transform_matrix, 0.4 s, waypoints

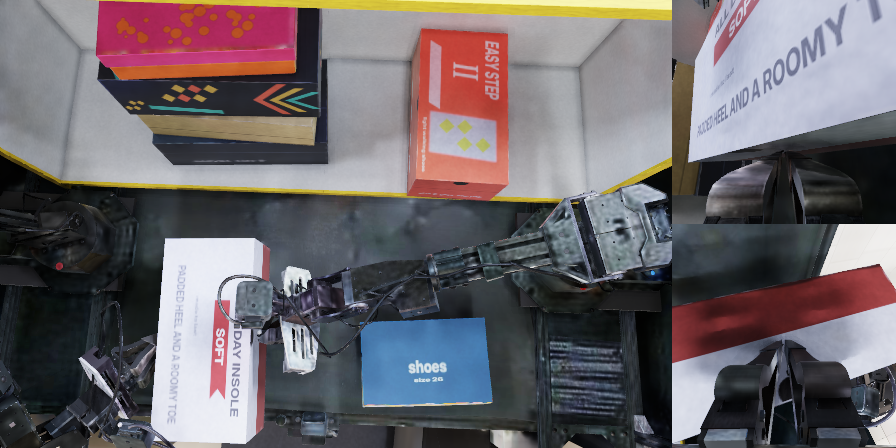R -164 82 190, -30 63 -71, -95 -9 31, 0. L -177 245 178, 67 -59 -45, -57 -3 -82, 0. Camera -147 -29 989, 20 1 -98, 4 -100 0
right matrix: -0.129 -0.947 -0.295 -0.164 -0.767 -0.093 0.634 0.082 -0.628 0.309 -0.714 0.190; gripper: 0.000
left matrix: -0.467 -0.574 0.673 -0.177 -0.809 -0.031 -0.587 0.245 0.357 -0.818 -0.450 0.178; gripper: 0.000

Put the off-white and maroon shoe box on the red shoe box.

right matrix: -0.143 -0.946 -0.292 -0.123 -0.770 -0.079 0.633 0.043 -0.622 0.315 -0.717 0.219
left matrix: -0.448 -0.589 0.673 -0.154 -0.798 -0.075 -0.598 0.184 0.402 -0.805 -0.436 0.219
